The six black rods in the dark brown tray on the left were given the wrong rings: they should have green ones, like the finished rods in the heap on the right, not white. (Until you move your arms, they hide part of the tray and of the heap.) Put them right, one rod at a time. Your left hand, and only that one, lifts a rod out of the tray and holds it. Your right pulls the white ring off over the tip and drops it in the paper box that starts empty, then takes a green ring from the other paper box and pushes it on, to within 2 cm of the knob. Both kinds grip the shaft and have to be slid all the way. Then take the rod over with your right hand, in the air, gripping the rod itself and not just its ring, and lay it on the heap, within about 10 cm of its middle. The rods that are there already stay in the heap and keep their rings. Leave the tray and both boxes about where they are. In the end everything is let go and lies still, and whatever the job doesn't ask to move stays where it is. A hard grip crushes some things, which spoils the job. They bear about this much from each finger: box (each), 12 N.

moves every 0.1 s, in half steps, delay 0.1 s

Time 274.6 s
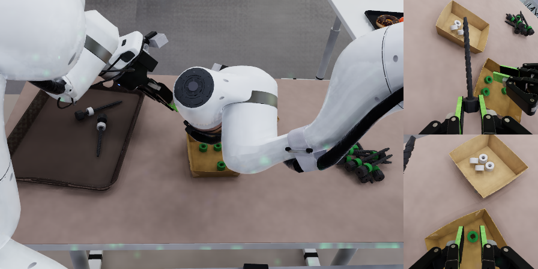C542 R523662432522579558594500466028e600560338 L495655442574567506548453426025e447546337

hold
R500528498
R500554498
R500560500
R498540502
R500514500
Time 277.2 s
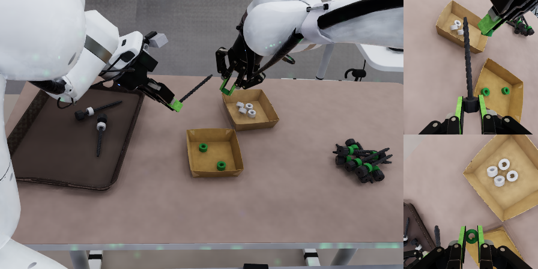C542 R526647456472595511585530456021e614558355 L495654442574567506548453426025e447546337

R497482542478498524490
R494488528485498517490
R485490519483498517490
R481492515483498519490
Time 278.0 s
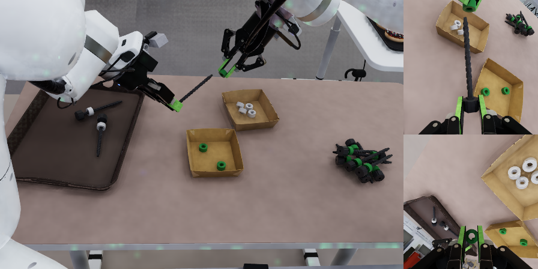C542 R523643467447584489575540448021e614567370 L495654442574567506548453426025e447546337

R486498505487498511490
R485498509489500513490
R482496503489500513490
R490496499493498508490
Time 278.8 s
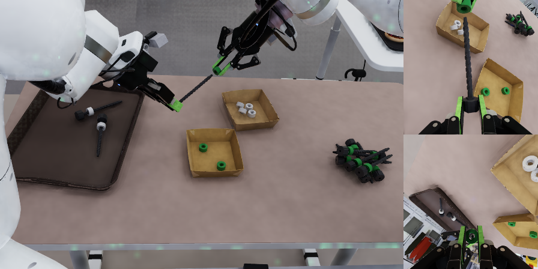C542 R519642468439577481571542444021e614571375 L495654442574567506548453426025e447546337

hold
R495502492
R487504487
R479506480
R477508480502502500490
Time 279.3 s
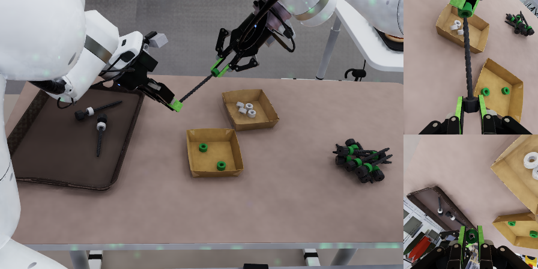C542 R518643466439577480572542444021e613571374 L495654442574567506548453426025e447546337

R474512474
R468514469
R459518463
R455520460
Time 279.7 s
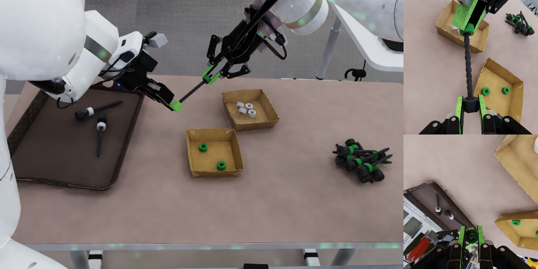C542 R512645461439577481572542445021e611569372 L495655442574567506548453426025e447546337

R455520458
R455520458
R474512478
R477510482
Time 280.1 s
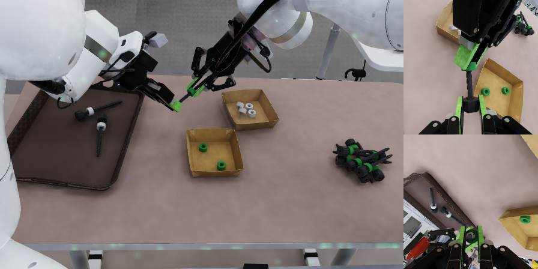C542 R504649453439577481572542445021e609569369 L495655442574567506548453426025e447546337

R479510480
R474512476
R479510484
R488504493
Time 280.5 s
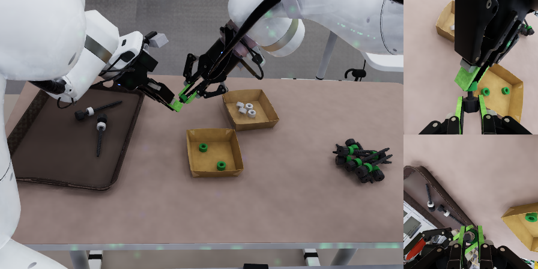C542 R499652448439577481572542445021e607569368 L495655442574567506548454426025e447546337

R494502498500502500514
R494502498500502500509
R498500502504504496509
R502498504509506493500
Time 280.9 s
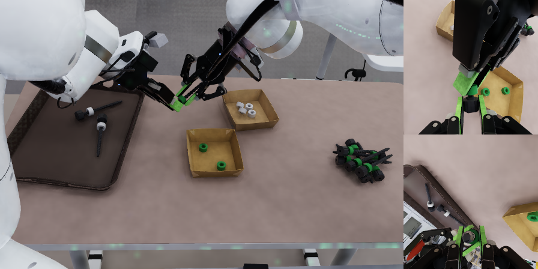C542 R498652448439577481571542444027e607569368 L495655442574567506548454425025e447546337

R510496507517510485500
R514492507521512484500
R512494505517512485500
R512498505515510487500
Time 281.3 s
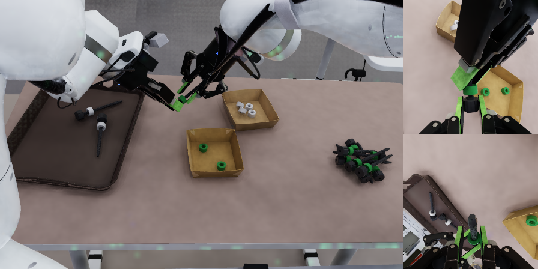C542 R499651449446584495571542444030e606566363 L495654442574567506548453426025e447546337

R515498511519512485500
R511494509519512485500
R508494501513508489470
R508498505509506493470
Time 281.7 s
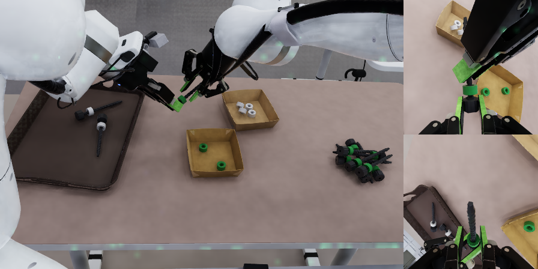C542 R501650451454588508571543444030e606564358 L495654442574567506548453426025e447546337

R508500507506504496473
R500500498502502498482
R498498498500500500491
R500498500500500500492
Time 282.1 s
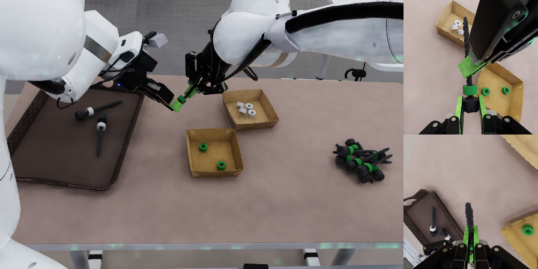C542 R502650451457589513571542444008e605563357 L495655442574567506548453426025e446546337

R500498500500500500492
R500498500500500500492 L500498498500500500514
L496498498500500500510
R508496507 L476490494502500500510
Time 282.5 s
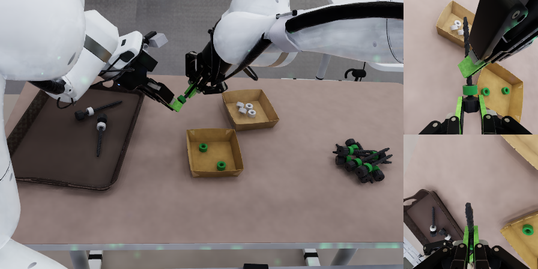C542 R502650452457589513571542444008e605563357 L495654442574567506548454426029e446546336

R517494513496502500492 L455482491502500502500
R536488523492502499492 L434484493501500508500
R548484528492502499492 L432492499503500514500
R557490516492502499492 L433502505505500518500
